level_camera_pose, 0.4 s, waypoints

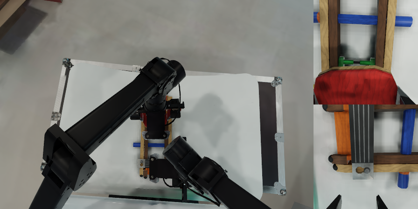R 66 687 -43, -17 98 1, 2 0 100, 36. L -5 678 109, -1 96 -27, -100 -2 -5, 78. Camera 759, 0 98 22, 100 0 0
R516672239483598501502500600036 L499669277499596473400498495078

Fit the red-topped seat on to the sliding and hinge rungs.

R516672239483598500501500600035 L500674276498596471400499502037
